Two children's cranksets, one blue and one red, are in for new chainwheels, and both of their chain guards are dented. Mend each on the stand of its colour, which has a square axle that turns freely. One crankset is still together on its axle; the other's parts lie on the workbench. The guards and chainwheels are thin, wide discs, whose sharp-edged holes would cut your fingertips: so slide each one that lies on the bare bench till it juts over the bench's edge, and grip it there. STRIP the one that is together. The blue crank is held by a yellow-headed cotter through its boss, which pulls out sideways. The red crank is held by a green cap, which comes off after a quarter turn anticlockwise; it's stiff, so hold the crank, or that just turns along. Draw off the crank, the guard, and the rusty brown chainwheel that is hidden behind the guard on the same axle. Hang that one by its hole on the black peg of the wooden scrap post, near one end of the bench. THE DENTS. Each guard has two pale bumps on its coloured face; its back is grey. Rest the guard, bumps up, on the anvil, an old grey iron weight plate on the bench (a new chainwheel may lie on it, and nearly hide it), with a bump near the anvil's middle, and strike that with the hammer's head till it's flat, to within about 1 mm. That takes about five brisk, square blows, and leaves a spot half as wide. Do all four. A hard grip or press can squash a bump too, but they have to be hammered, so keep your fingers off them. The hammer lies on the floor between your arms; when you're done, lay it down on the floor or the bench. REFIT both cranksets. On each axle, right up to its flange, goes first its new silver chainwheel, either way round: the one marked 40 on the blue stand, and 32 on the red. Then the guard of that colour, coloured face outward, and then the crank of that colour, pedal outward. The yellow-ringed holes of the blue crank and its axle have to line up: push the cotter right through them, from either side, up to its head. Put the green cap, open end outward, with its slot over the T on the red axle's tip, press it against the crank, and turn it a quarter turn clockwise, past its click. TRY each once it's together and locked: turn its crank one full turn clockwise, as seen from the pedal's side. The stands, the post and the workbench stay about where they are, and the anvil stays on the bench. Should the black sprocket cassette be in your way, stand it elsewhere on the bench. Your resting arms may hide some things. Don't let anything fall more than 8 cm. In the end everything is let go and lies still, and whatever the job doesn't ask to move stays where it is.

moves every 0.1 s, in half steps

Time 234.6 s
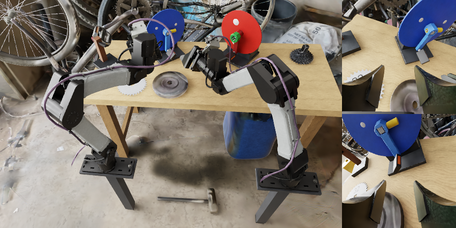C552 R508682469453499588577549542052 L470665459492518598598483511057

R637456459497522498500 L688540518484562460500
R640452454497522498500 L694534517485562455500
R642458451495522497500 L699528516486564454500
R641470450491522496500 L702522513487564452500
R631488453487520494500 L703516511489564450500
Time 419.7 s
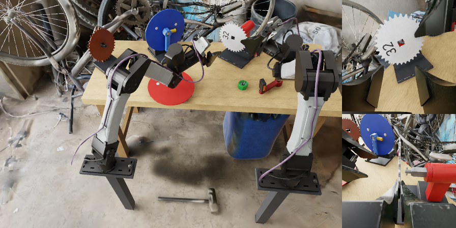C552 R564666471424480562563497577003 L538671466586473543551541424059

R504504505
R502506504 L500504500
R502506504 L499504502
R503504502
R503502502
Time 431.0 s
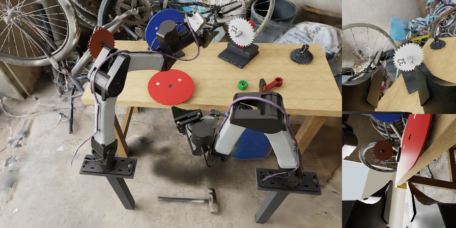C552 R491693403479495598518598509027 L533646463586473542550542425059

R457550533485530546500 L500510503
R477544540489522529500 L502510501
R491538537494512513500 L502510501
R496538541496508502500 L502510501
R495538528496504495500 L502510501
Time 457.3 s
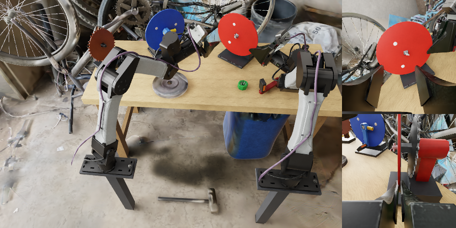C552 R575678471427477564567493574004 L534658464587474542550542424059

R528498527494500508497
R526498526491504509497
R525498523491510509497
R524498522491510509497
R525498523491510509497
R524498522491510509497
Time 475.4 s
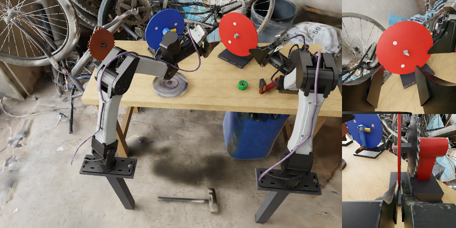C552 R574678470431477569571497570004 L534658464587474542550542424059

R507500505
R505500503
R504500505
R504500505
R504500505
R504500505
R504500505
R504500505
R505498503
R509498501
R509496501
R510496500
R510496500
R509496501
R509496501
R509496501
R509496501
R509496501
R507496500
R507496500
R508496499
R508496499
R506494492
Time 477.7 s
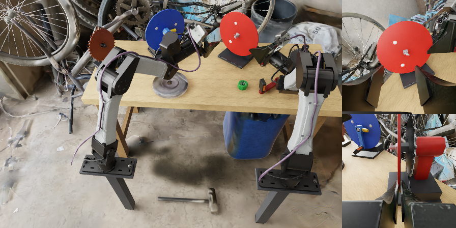C552 R575678471433477570573498569004 L534658464587474542550542424059

R506492492
R506492492
R506494492
R506494492
R506492492
R506494492
R506494492
R505494493
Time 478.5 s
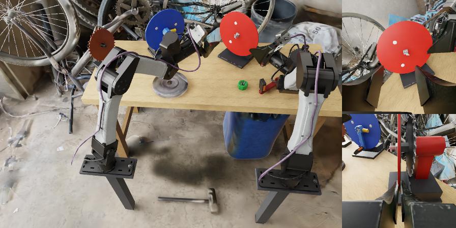C552 R575678471433477571573499569004 L534658464587474542550542424059

R503494492
R508492496501500496497
R508490499499500492497
R512488501497500490497
R514488505496500488497
R514486508498500486497
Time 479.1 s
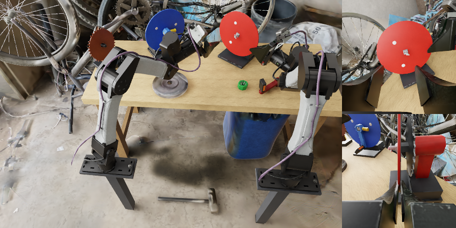C552 R575677470432482571572502569004 L534658464587474542550542424059

R517486510499500484497
R518486513499500484497
R518486513500502486497
R518488513500504486497
R518488513500504486497
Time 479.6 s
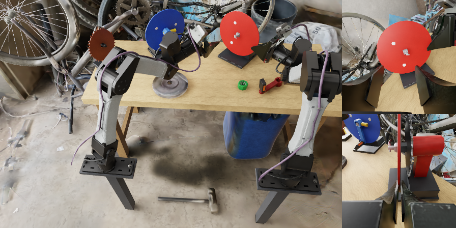C552 R576675471430489571571501570004 L534658464587474542550542424059

R517486514499502484497
R518486515498502486497
R515488513501502488497
R510492510504502491497
R509492509506502492497
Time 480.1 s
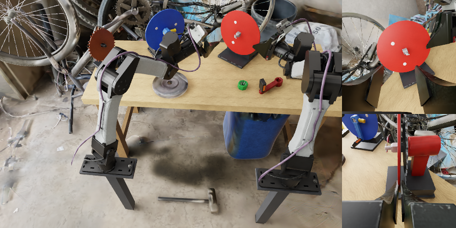C552 R577674472430495571571501570004 L534658464587474542550542424059

R507494507507502493497
R507494507506502495497
R507494507506502495497
R507494507506502495497
R507494507506502495497
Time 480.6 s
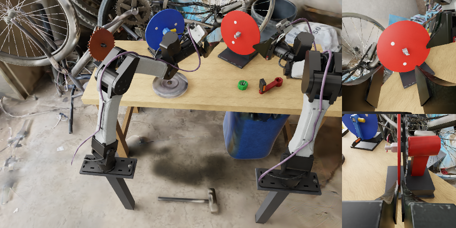C552 R578674472430495571571500570004 L534658464587474542550542424059

R507494507506502495497
R507494507505502496497
R507494505
R505494503
R503496502
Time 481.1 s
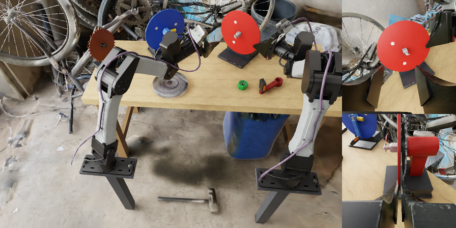C552 R578674472430496571571498570004 L534658464587474542550542424059

R503496502
R505492503
R504490505
R500494503
R496496499
R496496499503500500529
R496496499503500500529
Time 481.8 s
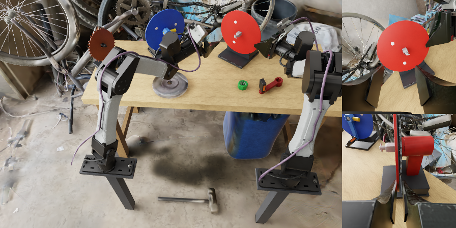C552 R582674474434496575575498566020 L534658464587474542550542424059

R486496495503494500522
R455498488503482500500
R441498483503478500500
R446498484503478500500
R451500483501480498500
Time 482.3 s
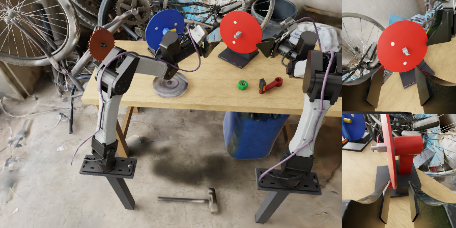C552 R583673475436495577577497564032 L534658464587474542550542424059

R479508471500484500500
R509518460498488499500
R529524452497494500500
R537528448
R529512459
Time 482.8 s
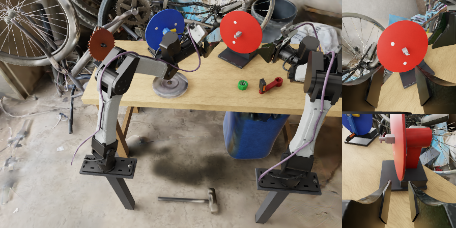C552 R584677470433496574574497567032 L534658464587474542550542424059

R512498472
R502492480
R501494481
R502498484
R502500484
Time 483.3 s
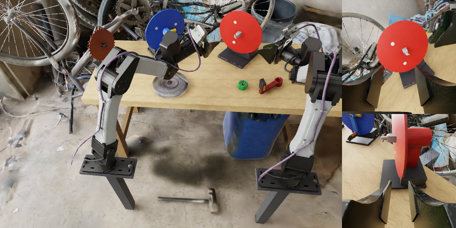C552 R584676468432495573573495568032 L534658464587474542550542424059

R505500486
R504502491
R503504495
hold
hold
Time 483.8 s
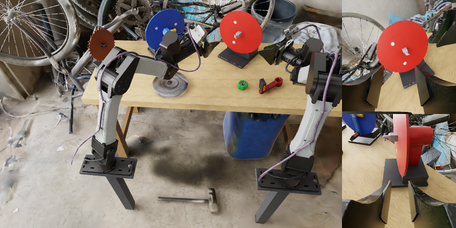C552 R585676467431495573573497568032 L534658464587474542550542424059

hold
hold
R508508499489506502533
R515518496479512505533
R527534490460524508520
R537550489446534511500
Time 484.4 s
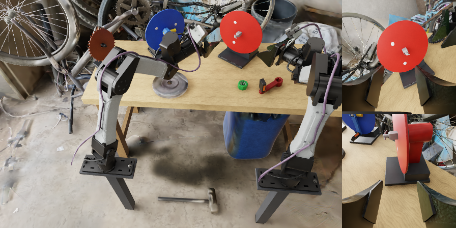C552 R586676465434499575575505566064 L534658464587474542550542424059

R546560491435546513500
R551570494428552512500
R551568494420556512500
R548560495419558511500
R542538496421560511500
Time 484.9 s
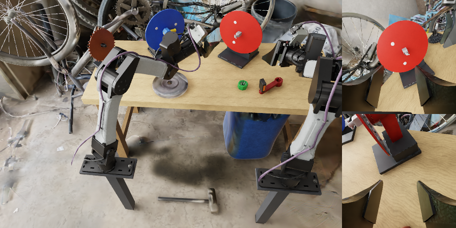C552 R594684463457528586588532534064 L534658464587474542550542424059

R535524493424562510500
R521522488424562510500
R516526484423564512500
R511530481423566512500
R511542478421568511500
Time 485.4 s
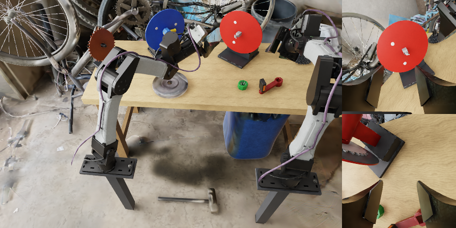C552 R597679465483556581590543489064 L534658464587474542550542424059

R508550469417568510500
R508556454411568508500
R510550426409566504500
R513542402407564503500
R517550372407562503500
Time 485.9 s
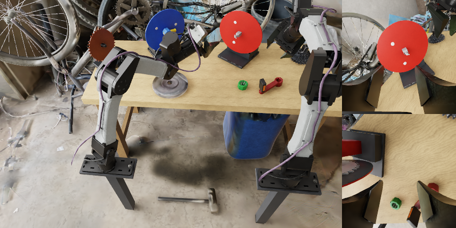C552 R599677461503583556573536442064 L534658464587474542550542424059

R518558356407560503500
R515572361414552500500
R513572382424544500500
R511568412441532497500
R509562438455522495500
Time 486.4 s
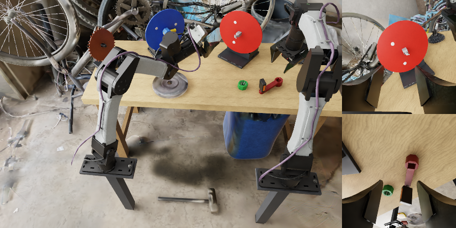C552 R600683444510597523553514417064 L534658464587474542550542424059

R510558458467512494500
R509564467472506495500
R508558471475504494500
R509542480480502493500
R510532485483502493500
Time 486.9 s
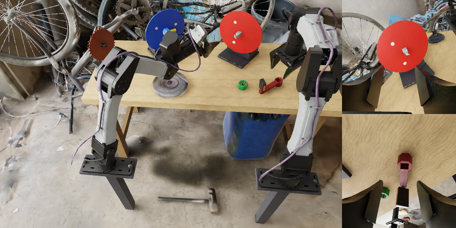C552 R600688441510598516550509414064 L534658464587474542550542424059

R510530485483500493500
R512530484483500493500
R510530483483500493500
R508528486485500494500
R505524489485500497500
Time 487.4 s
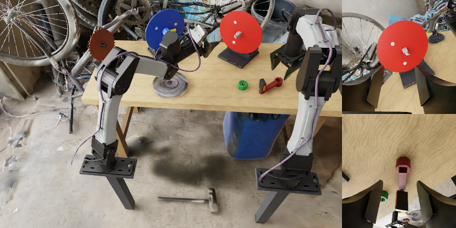C552 R601690441512598513550505413064 L534658464587474542550542424059

R501516488488500499500
R498504489493500500500
R499494492
R499490494
R500490497
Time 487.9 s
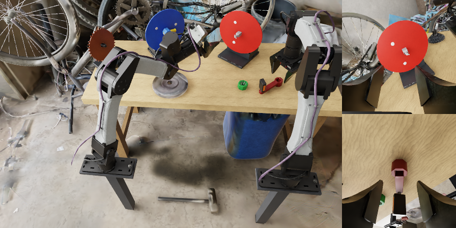C552 R602693439513599508550500413064 L534658464587474542550542424059

R497492500
R499492502
R499492504
R500492503
R499492504
R499492504
R498492503
R499494502
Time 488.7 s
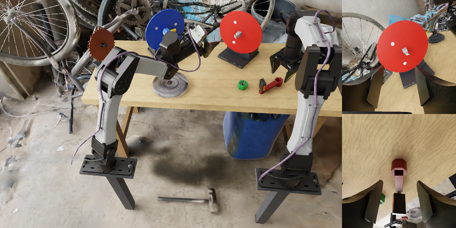C552 R602693439513599508550501413064 L534658464587474542550542424059

R500496500
R500496500
R499496502
R499496502
R500506507504500501500
R501514513507500500500
R501526513507500500500
R500538510
R501542508
R500540510
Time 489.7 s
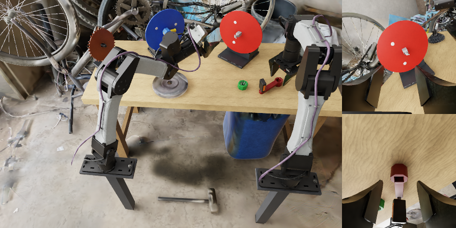C552 R602698439513599508550501413064 L534658464587474542550542424059

R500534507504500501500
R500530503502500501500
R500520503
R500514503
R500512503
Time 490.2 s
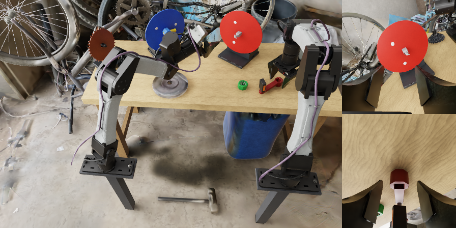C552 R602701439513599508550501413064 L534658464587474542550542424059

R499512502
R500512500
R500510500
R500508500
hold
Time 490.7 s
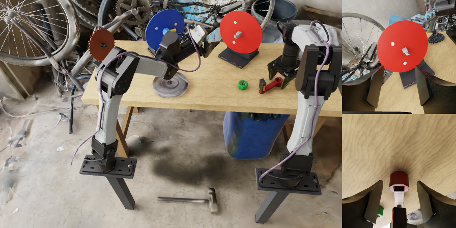C552 R602702439513599508550501413064 L534658464587474542550542424059

hold
hold
hold
hold
hold
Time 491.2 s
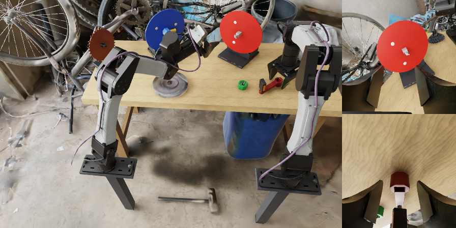C552 R602702440513599509550501413064 L534658464587474542550542424059

R498500499500498500460
R498500499500498500460
R498500499500498500460
R497500500500498500469
R497500500500500500469
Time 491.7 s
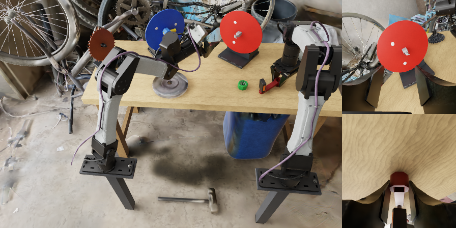C552 R602702439513599509550501413032 L534658464587474542550542424059

R497500500500500500469
R498478499
R498456499
R498438499
R498426499
R499450492
